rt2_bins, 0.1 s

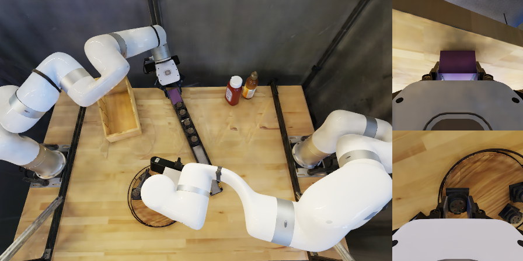R -196 22 112, 0 0 -100, 34 94 0, 32. L 325 28 27, -63 -22 -74, 34 -94 0, 54. Camera -285 -63 890, 43 -1 -90, -4 -100 -1

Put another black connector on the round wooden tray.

0 127 149 128 127 129 107 255 128 128 128 128 128 128 219
